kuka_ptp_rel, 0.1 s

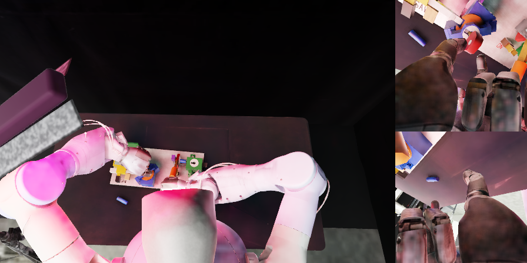R joints 105 -25 -42 111 -136 -21 -11, 290 95 119, 26 43 -86, -6 -89 -46, 66, tips -60 -51 201, -57 -130 203, -28 -74 101, -8 -76 93, 11 -84 84. L joints 131 -29 -71 91 -128 -54 34, 395 176 139, 21 -6 -98, -29 -96 -1, 27, tips -48 77 195, -46 113 194, -28 79 96, -7 80 91, 12 87 82. Camera 74 -35 1201, 41 -1 -91, -3 -100 0

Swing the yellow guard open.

R: GRIP(69.5)
L: PTP_REL {A1 1.90, A2 -0.23, A3 -2.20, A4 1.96, A5 5.38, A6 2.42, A7 -1.68}
L: GRIP(29.0)
